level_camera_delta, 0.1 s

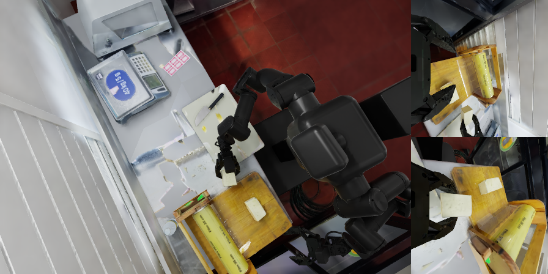R 124 1359 9, 14 76 -63, -98 3 -18, 66. L 351 1201 -298, -78 60 -16, -22 -3 98, 95. Camera 1454, 0 99 16, 100 0 0

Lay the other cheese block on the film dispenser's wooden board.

R507489429498477502468
